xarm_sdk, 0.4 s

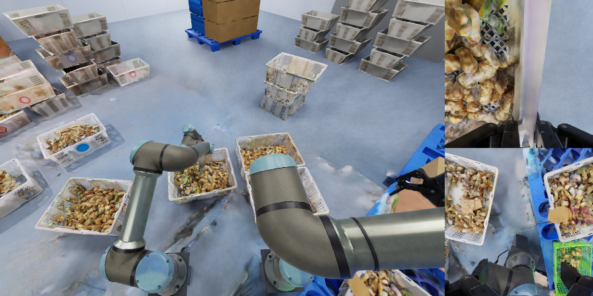R 111 -527 745, -6 19 -98, -94 -34 -1, 88. L 785 109 162, 5 -36 -93, 98 19 -2, 17. Camera -41 8 1238, 63 -1 -78, -3 -100 -1
right.set_servo_cartesian([111.1, -527.3, 745.2, -179.7, 11.5, -70.2])
right.set_gripper_position(850)
left.set_servo_cartesian([784.9, 109.5, 162.3, -179.0, 21.2, 101.4])
left.set_gripper_position(161)

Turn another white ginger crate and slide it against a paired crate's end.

right.set_servo_cartesian([111.2, -527.1, 745.4, -179.7, 11.4, -70.2])
right.set_gripper_position(849)
left.set_servo_cartesian([793.4, 102.9, 168.7, -180.2, 22.1, 100.4])
left.set_gripper_position(1)
